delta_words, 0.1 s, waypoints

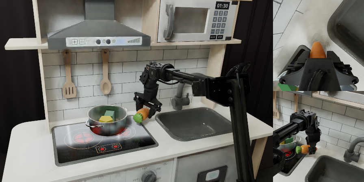R 44 345 692, -7 98 21, 85 17 -50, 35. Camera 384, 2 37 93, 100 -4 0

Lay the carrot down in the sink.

R right 25 up 7 away 3 tipaway 1 cw 2 close 15
